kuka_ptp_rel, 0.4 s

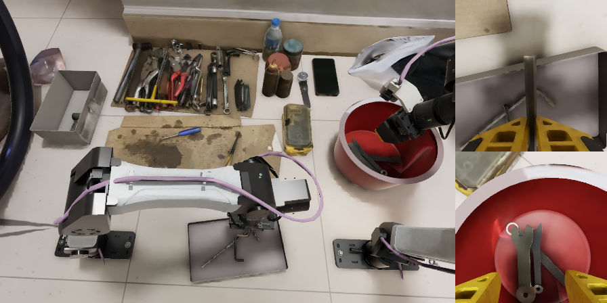R joints -14 78 69 -66 -20 -52, 280 -372 174, 32 27 -91, 65 -76 0, 49. L joints -82 119 99 -69 0 -79, 59 -40 78, 1 -2 -100, -4 -100 2, 6. Camera -83 -6 722, 46 4 -89, 4 -100 -2

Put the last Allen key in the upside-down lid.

R: GRIP(49.7)
L: PTP_REL {A1 -4.79, A2 6.00, A3 3.93, A4 2.22, A5 -0.38, A6 -3.53}
L: GRIP(0.0)
